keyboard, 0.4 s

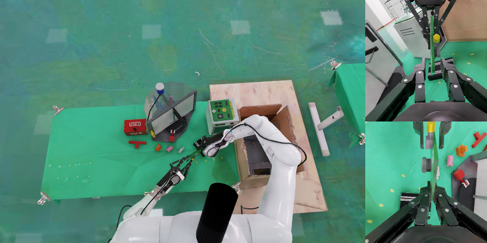R 87 1308 365, -57 82 -6, -63 -39 67, 4. L 29 1307 308, 65 19 74, 63 40 -66, 27. Camera 1468, -1 93 38, 100 1 0

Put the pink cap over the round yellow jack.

R> a1 x4 L> a29 r9 s32
